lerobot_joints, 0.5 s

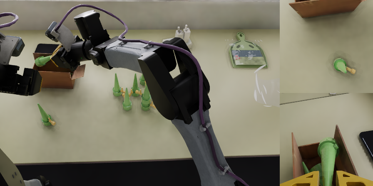R joints 39 134 101 2 -32 -17, 433 251 125, 23 87 -43, 97 -26 -1, 10. L joints 28 74 67 -60 17 34, 276 301 195, 47 -9 -88, -16 -99 1, 92. Camera -118 3 705, 58 -2 -81, 0 -100 2
{"right_j1.pos": 38.5, "right_j2.pos": 134.1, "right_j3.pos": 101.4, "right_j4.pos": 2.0, "right_j5.pos": -32.4, "right_j6.pos": -17.3, "right_grip.pos": 10, "left_j1.pos": 27.5, "left_j2.pos": 73.7, "left_j3.pos": 66.6, "left_j4.pos": -59.9, "left_j5.pos": 17.0, "left_j6.pos": 33.7, "left_grip.pos": 99}

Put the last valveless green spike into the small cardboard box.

{"right_j1.pos": 39.4, "right_j2.pos": 136.4, "right_j3.pos": 100.1, "right_j4.pos": 5.6, "right_j5.pos": -31.5, "right_j6.pos": -16.9, "right_grip.pos": 0, "left_j1.pos": 27.5, "left_j2.pos": 73.7, "left_j3.pos": 66.6, "left_j4.pos": -59.9, "left_j5.pos": 17.0, "left_j6.pos": 33.7, "left_grip.pos": 100}
